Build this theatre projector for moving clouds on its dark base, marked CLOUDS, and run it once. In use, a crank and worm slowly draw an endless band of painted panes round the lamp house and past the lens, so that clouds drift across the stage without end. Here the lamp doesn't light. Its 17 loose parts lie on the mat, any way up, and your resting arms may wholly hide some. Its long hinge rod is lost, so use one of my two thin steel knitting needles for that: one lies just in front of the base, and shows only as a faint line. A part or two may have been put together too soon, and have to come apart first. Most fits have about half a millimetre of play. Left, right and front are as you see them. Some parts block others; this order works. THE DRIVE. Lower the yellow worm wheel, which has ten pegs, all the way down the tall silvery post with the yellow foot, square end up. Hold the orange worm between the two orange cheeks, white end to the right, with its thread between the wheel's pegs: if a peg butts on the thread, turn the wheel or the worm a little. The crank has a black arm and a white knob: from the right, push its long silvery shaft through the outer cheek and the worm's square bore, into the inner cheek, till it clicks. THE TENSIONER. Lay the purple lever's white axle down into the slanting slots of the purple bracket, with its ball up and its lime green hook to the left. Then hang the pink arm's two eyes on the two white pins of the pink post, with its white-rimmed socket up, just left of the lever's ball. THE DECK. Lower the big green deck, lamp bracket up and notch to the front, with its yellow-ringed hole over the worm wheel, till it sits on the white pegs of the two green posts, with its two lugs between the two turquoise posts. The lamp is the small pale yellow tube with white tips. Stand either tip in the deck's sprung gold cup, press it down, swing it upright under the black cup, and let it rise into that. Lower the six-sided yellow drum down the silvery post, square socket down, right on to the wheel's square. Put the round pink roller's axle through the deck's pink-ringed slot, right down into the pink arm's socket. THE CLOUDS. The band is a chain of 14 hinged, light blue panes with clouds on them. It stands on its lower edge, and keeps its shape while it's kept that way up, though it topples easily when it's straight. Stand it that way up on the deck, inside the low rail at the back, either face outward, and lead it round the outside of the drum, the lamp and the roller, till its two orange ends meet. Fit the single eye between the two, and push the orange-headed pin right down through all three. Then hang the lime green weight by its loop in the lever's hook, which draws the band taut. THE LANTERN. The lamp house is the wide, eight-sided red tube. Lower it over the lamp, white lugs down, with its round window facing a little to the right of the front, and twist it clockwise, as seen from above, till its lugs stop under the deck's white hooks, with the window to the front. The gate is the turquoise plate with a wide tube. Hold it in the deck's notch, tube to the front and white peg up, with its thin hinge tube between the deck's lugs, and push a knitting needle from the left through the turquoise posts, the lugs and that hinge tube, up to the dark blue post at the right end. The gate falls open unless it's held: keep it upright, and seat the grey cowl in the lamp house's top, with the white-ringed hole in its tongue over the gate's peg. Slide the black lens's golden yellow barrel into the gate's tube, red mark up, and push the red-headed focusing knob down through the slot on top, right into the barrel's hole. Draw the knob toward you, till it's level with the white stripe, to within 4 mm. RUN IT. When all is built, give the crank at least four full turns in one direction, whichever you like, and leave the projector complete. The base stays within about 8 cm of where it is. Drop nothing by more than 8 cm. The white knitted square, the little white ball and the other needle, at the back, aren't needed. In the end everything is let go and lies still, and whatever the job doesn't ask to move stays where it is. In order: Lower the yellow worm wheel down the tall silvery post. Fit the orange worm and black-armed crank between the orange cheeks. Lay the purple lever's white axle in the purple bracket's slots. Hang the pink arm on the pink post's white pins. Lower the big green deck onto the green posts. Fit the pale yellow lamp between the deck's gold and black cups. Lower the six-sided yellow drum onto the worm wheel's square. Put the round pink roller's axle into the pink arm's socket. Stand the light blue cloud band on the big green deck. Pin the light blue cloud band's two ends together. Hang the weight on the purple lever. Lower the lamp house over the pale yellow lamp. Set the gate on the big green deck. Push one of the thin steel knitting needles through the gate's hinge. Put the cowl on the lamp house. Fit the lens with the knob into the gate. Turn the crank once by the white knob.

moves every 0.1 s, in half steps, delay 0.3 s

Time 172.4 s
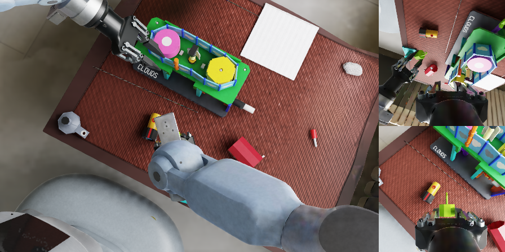C582 R490754283491595529589494545037e559626224 L487722316566561456521541589038e361642314

R471422537517434489490e461396510 L464502456436476501509
R473422536518436487490e451392512 L465506453437472498506
R477422534520436486490 L462522444439468497506
R474426533521438488490 L464532439443462496500
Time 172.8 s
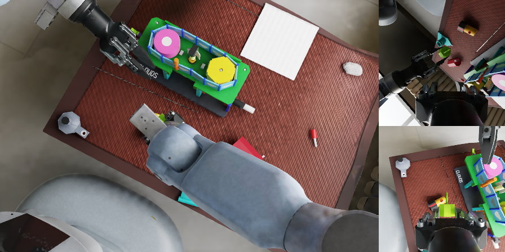C582 R483738291481592534555481581037e554610224 L481719307574536443510578561049e356648311

R487458518512466491490 L471532451463472497500
R500488506503494497490 L482526464480486499500
R504504499 L497508486493494498500
Re491492505 L495506493
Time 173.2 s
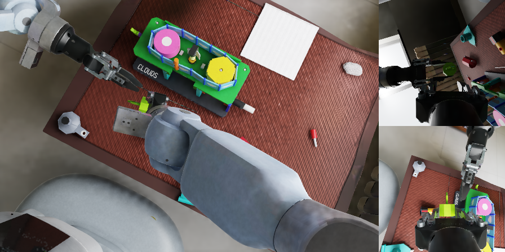C582 R478726296476590537524468592037e548598224 L475723299586516451502594535053e347654306

Re491492505 L497504499
hold
hold
hold
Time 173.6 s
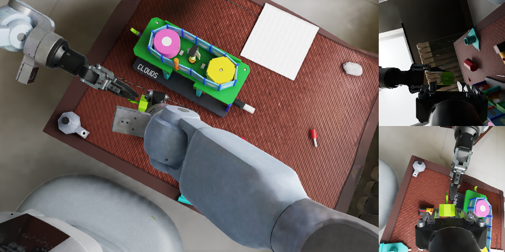C582 R478727295476590537524469592037e547596225 L475724297587514453502595532053e344656304

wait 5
L512504491
L520506486
L523504483
L517500489
L514500491
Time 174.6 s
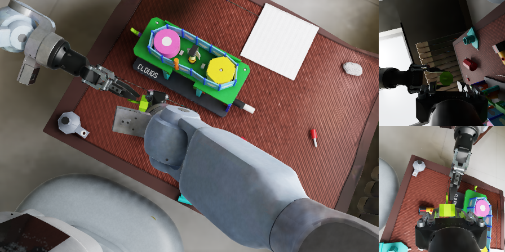C582 R478727295476590537524469592037e547596225 L476725296587514454501595532053e345657304

L514498492
L515498490
L514498492
L512498493
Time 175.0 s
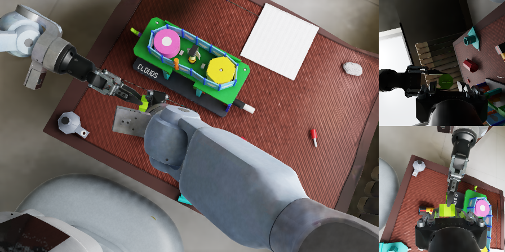C582 R478727295476590537524469592037e547596225 L479726294587515453501595532053e347658305

L514496492
L511496496498500501460
L506496498498500501460
L502496499500500500460
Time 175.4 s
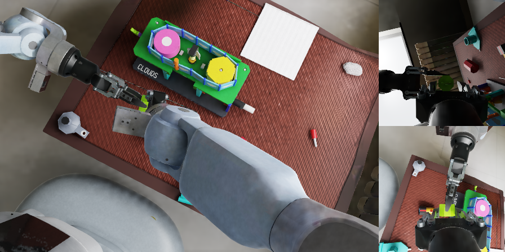C582 R478727295476590537524469592037e547596225 L481726293587515454501595532053e348659306

L502498499500500500464
L502498499500500500464
L502498499500500500464
hold
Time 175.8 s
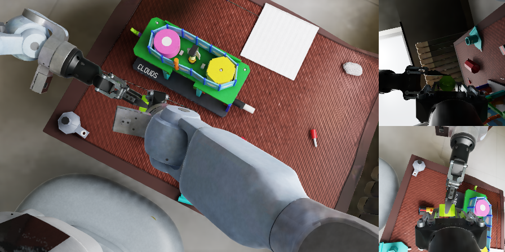C582 R478727295476590537525469592037e547596225 L482726292587514453501595531037e348659306

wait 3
R498498501500500500514
R498498501500500500512
R498498501500500500510
R503504497
R503504497
R503504497
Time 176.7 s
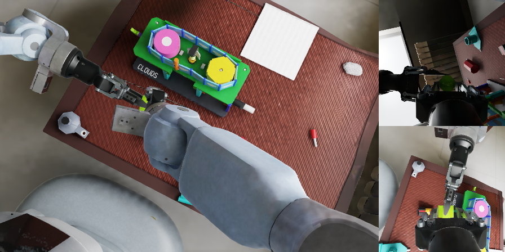C582 R478726296476590537524468592047e547595225 L482726293587515454501595531037e348659306

R501504497
R508478488
R513452478
R537464473496506500500 L466512541500486506490
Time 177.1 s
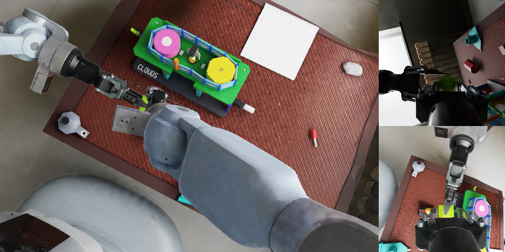C582 R478726295476590537525469592047e547594222 L482726292587515453501595531037e348658305

R555494469489512500500 L434524580499472515490
R578540469482520498511 L416534602499464520490
R590568473480524497511 L420530594499464520490
R596582470477528496514 L422530593496464523490
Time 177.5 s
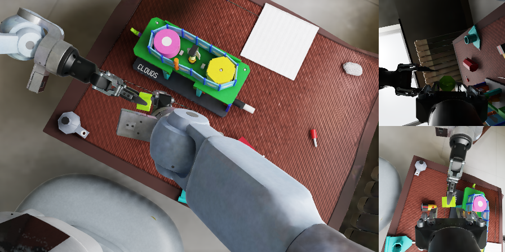C582 R485721290478591534528473592047e549592217 L476728301591519462493595531037e343656303

R595582469479528495509 L423532597494462524490
R594580471481528494511 L427534596493458526490e452482458
R595582469478530493507e504530528 L430538597490454531490e457484459
R596582470480528493507e500532534 L439538593486452535490
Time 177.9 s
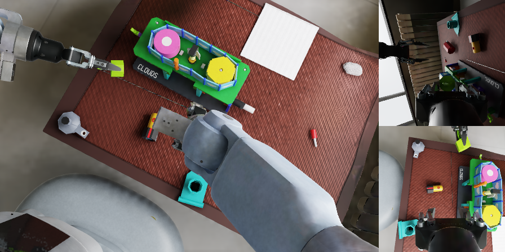C582 R506738283487597522547487587065e552597218 L458736323593536490467592520037e330651294

R598582472481528490500 L447538592482450537490
R597584468481528490500 L466534579478450538490
R593582469481528490500 L477534570476452539490
R574566474485522493500e493536537 L504532552471458537490
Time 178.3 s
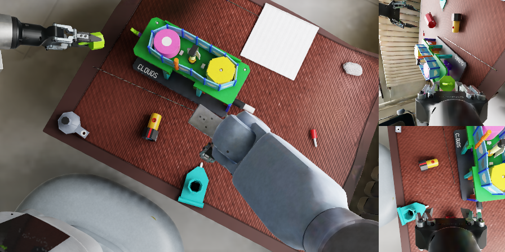C582 R525755276495599509564496577072e553605223 L444747343577561517440579489037e327648291

R556550483489516493500e486522537 L515534546468458535490
R532524494496508495500 L531532537463458533490
R512508498 L539536530461458532490
Re483488517 L558536519457460529490e625542564
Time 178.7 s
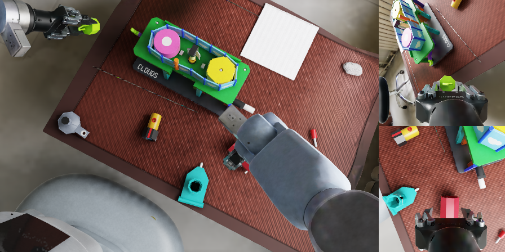C582 R538767272500600500574500568072e553611228 L443755351553582521431557455037e335650298

Re479486523 L567538509452460526490e640548554
R504498500 L575538500454464519490
L569538496458468518490
L534524504476482511490
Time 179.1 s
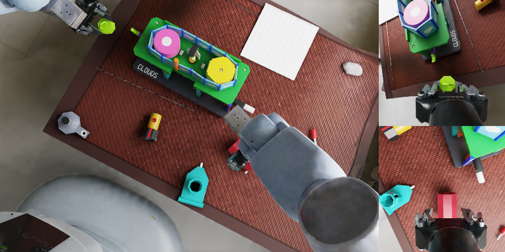C582 R539768271501600500574499567072e551611231 L457764351528596499442516420037e361657311

Re486492514 L504508516495494504490
Re488492513 L486502514
L493500503
L494500502
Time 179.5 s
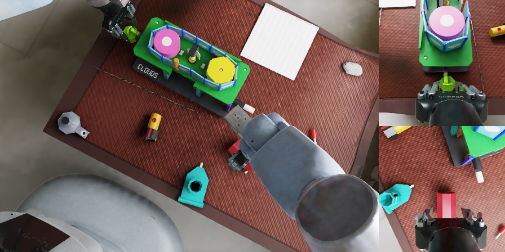C582 R539768272501600500574499567072e550611232 L464768351523596487451500413037e377661314

L494500502
L496500501
hold
hold
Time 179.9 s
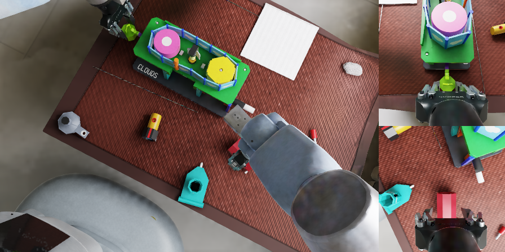C582 R539768271501600500574499567072e549610233 L464768351523597487451500413037e377661314

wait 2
R500520500 L501498502
R500538500501500502500 L503494503499498498490
R499540496 L515494499
R500530500 L521496492
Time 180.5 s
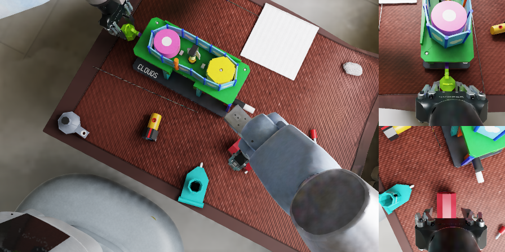C582 R540769272502600500574499567072e549611234 L463768351523597487451500413037e377661314

R499522503 L526502488
R498518501 L529504485
R498510501500498500460 L521512488
R498504501500498500460 L514518491
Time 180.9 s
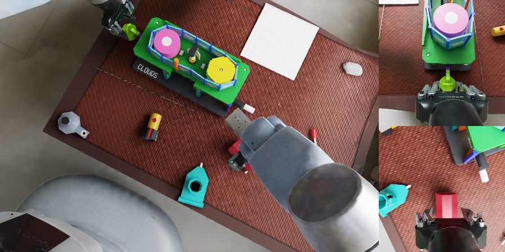C582 R540775271501600500574499567072e549616235 L466767350523596487452500412037e378662314

R498484501500500500460 L505522496
R498472501500500500460e493472498 L501520497
R499470503500500500460e490470497 L498518501
R499476498498500501460 L498514501
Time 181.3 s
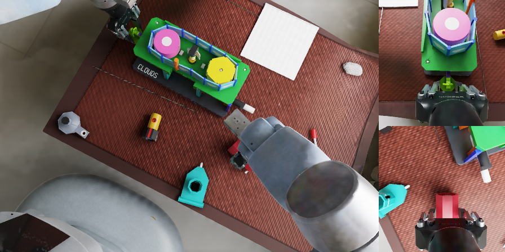C582 R540775272501600500574499567052e548615236 L468770349523596487452500412037e380663314

R499480496 L499512498
R499484498 L501510497
R499486498 L501510497
R499486498 L501510497
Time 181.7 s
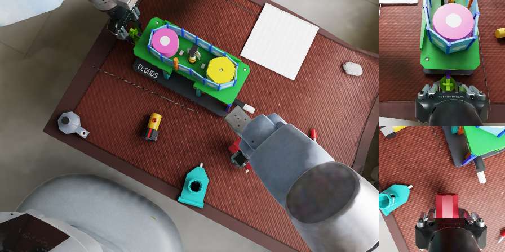C582 R540770272501600500574500567052e548611235 L468772349524596487452500412037e381664314

R499486498 L499512496
R499490496 L500510496
R499494496e493490505 L500506496
Re491494505 L500504496
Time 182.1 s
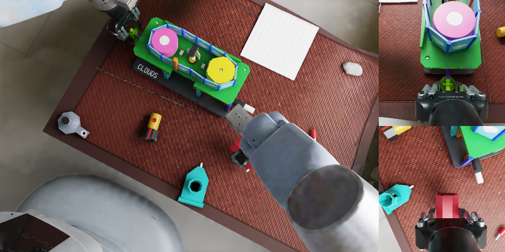C582 R539767272501600500574500567052e547609234 L468773350524596487452500412037e381665314

L500506496
L500506496
L500504496
L500504496
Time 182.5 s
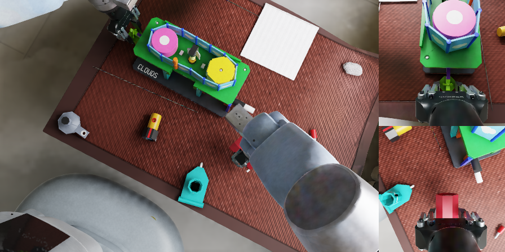C582 R540766272501600500574500567052e546608235 L468774350524596487452500412037e381665314

L501504497
L501502497
L501502497
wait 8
R458474518507492523490 L501500497500500500516
R415448534513482546490 L501500497500500500516
R406434546515478550490 L496472501500500500514
R406434546512476549490 L487440511503500501505
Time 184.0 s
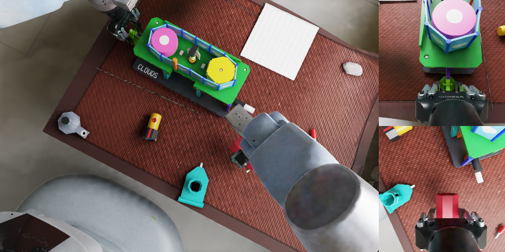C582 R535765272493600500572505569052e547607233 L468774350524596487452500412038e381665314

R407434548513472546490e529528474 L494404500498502494500
R409436547512468544490e527542486 L503386480492506486500
R404438547512464543490 L511384460488508474506
R406440550513462540490 L515388443485510467506
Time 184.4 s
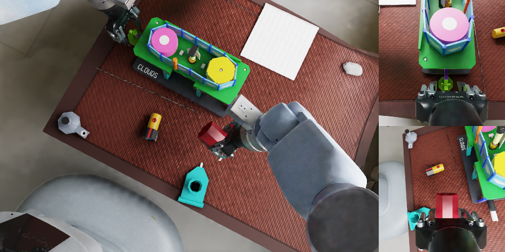C582 R511749281452588503548524584052e551609228 L467762346525595484450499414052e374661314

R406440546511458536490 L517406419480512458508
R405442544513456534490e484558549 L519420403477514449505
R419452541512462527490e482554543 L512440395476512443507e411546452
R434462534510470522490 L512444395477510438505e417552444
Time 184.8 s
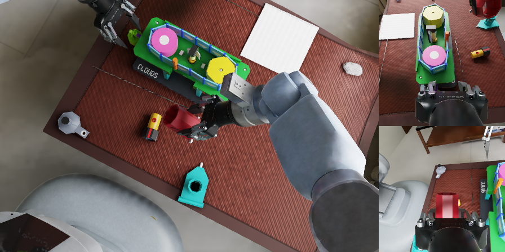C582 R489735289429570490512526596052e551618233 L471741332548582469443503418060e360659310

R467482521506484511490 L506448397478504436505
R492496512 L500448404482500434500
R503504503 L489454408482498436500
R502502499 L488456412485496437500
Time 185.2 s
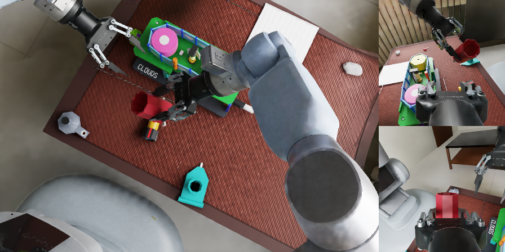C582 R478728294424561480491520597052e548624239 L475729313574550455441516421066e346666302

L490480450491496465500
L492500486495498493500e491516482
L497496510e495508493
L498498507
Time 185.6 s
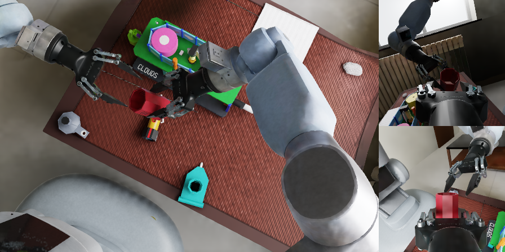C582 R478728294424561481492520598052e548624240 L474721296587512453452529417067e337672293

L500500504
L500498504
L498498505
L500498504
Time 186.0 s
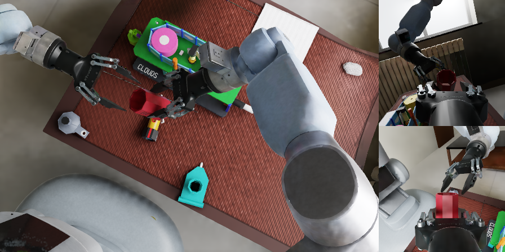C582 R478728294424561481492520598052e548624240 L474721296588512453452529417067e337673292

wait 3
L511502494
L519504489
L524502485
L518502487
L515502488
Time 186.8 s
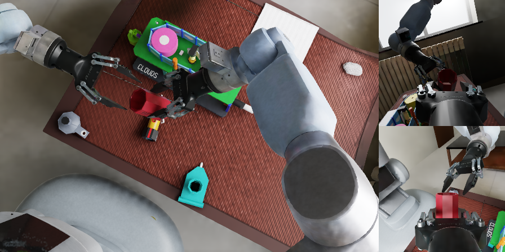C582 R478728294424561481492520598052e548624240 L475721296588512454453530417067e337674292

L513502489e505522490
L514504486e505524490
L511500489
L510500492
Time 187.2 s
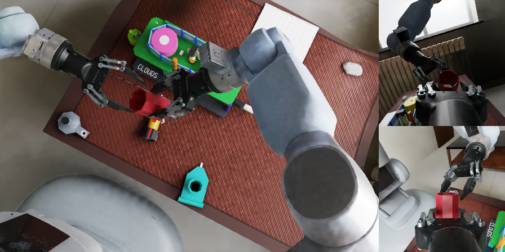C582 R478728294424561481492520598052e548624240 L478722295588513454452530417067e339676292

L512502493
L510500492500500500460
L504500494500500500460
L500500496500500500460
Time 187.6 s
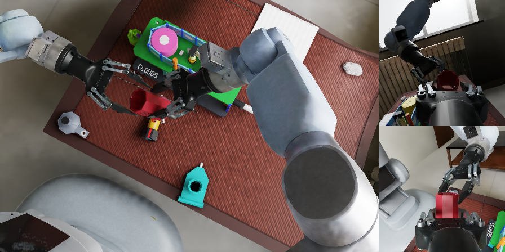C582 R478728294424561481492520598052e548624240 L481722293588512454452530417062e339678291

L502500499500500500460
L502500499500500500460e500508496
L501500497500500500460e500508494
L502500499
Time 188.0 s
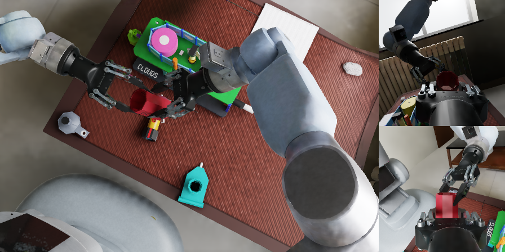C582 R479728294424561481492520598052e548624240 L481722293588513454452530417052e340678291

L500500500
hold
hold
R500500500500500500514
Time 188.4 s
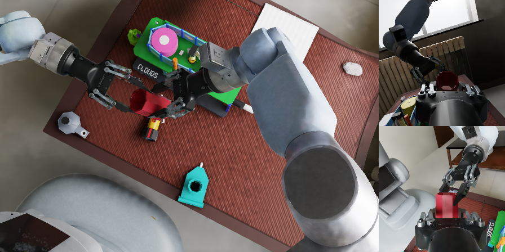C582 R479728294424562481492520598052e548624240 L481722293588513454452530417052e340679291

R500500500500500500512
R500500500500500500510
hold
hold
hold
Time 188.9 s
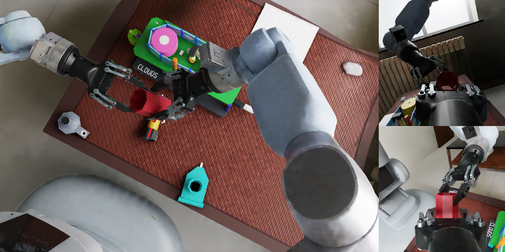C582 R478728294423561481492520598062e548624240 L481722293588513454452530417052e340679291

hold
R522484507
R543466512
R570468510505510492500
R586480502511518485500
R601502473517528477500
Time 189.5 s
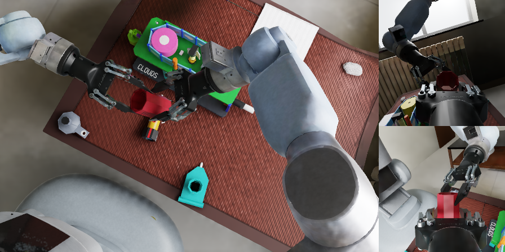C582 R482725294424561479491522597062e550622236 L481722293588513454452530417052e340679291

R608518457521536471500
R607520443522538473500e560468336 L533478532485476493490e499526479
R601520445522538474500e553494328 L567458565469450486490e498542467
R596518449525540476500 L574456566464442484490
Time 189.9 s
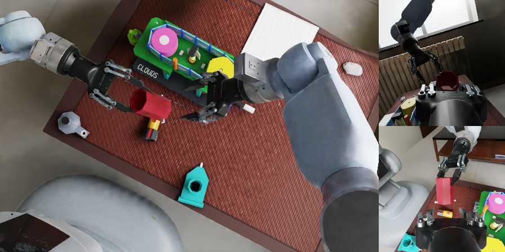C582 R504726292434575504514508599062e557614218 L481722293588513454452530417052e340681289

R597518451525538476500 L567462565463444488490
R591520451524536478500 L558470564461446493490
R586520455523536481500e499568338 L554476563461446498490
R540508474514520491500e497552401 L545490558461446504490
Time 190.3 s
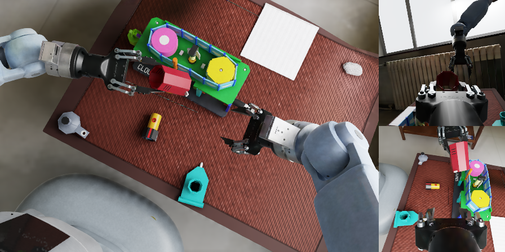C582 R529731282457583535542484589062e565614186 L495715310600498493493510401052e340687285

R500498496504504500500 L541494551460448508490e542556476
R498492507 L534506540460452517490e556558479
R503496503 L530508536461454521490
L524512525464458530490
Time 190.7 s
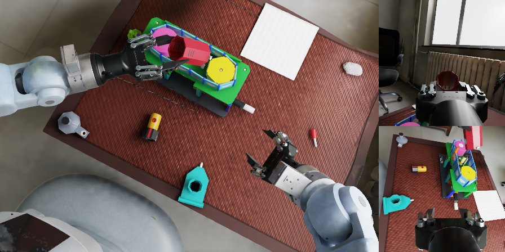C582 R539734276470582549553472580062e566621164 L505716326592511538540479411052e349698280

L520516514467462538490
L512506504476468545490
L505510496480474555490
L502504493490484553490
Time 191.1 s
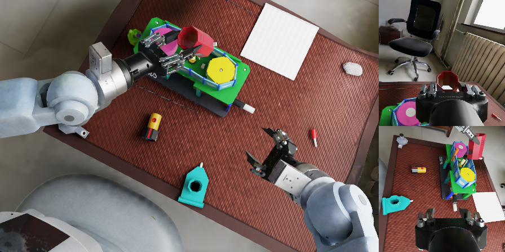C582 R539734276470582549553472580062e566621165 L508722332571542556569473433052e366706279

L499500492497492548490e609468547
L499496498499496526490e552466542
L507488506505500507490
hold
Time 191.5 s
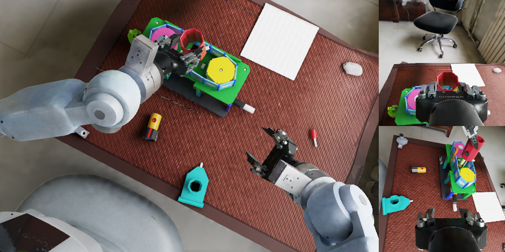C582 R539734276470582549553472580062e566621164 L506724330540570559584498446052e390709282

hold
hold
hold
hold
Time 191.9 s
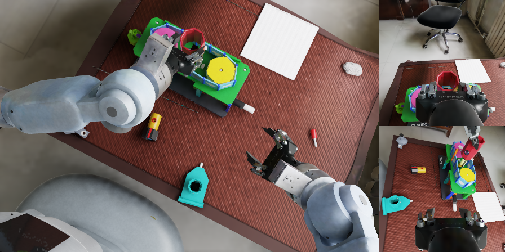C582 R539734277470582549553472580062e566621164 L507724331538571560584500446052e395706286

hold
L500498500498500501490
L500496500
L501504502e489472534
L501512502e482464543
L496510506
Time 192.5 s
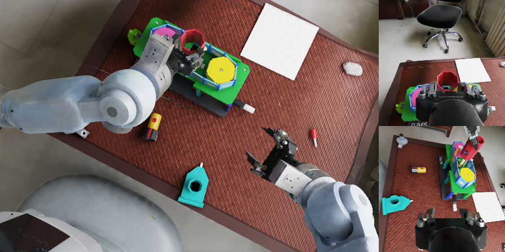C582 R539734277470582549553472580062e566621164 L507724330538571559584501445052e394705287

L499512498
L499516498e487472528
L498516501e484462538
L496508506
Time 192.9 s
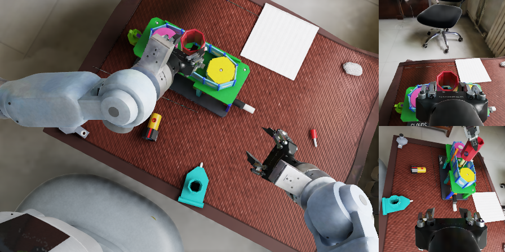C582 R539734277470582549553472580062e566621164 L507725331538571559584500445052e393701292

L498510501
L497510499e492480518
L496508501e494480517
L498500505
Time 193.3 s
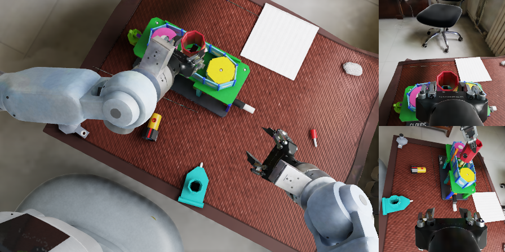C582 R539734277470582549553472580062e566621164 L507728330538571559584500445052e391697296

hold
hold
hold
hold
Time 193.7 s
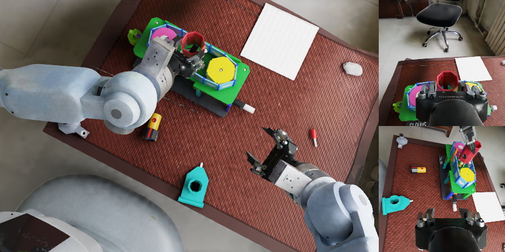C582 R539734277470582549553472580062e566621164 L507729331538571559584500445052e390694299

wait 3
L499500498500502500490
L499514498e493476520
L500526500e493474520
L498530505
L498532501
L497524499
L499522498
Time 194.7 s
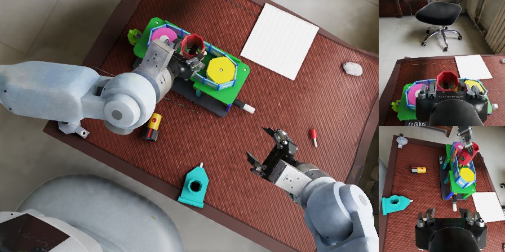C582 R539734277470582549553472580062e566621164 L507733331539571559583500445052e389692300

L500520500e498490507
L497522499e499490509
L499512503
L501510502500506500490
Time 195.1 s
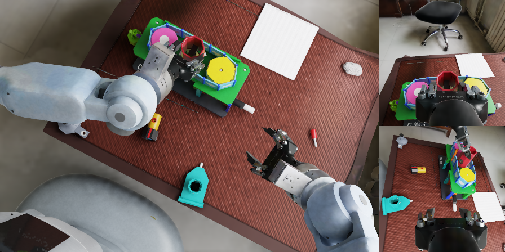C582 R539734277470582549553472580062e566621164 L507738330539571559583500445052e388692300

L500512500500512500490
L496510501501510502490
L500502500501516502490
L502502499500526500490
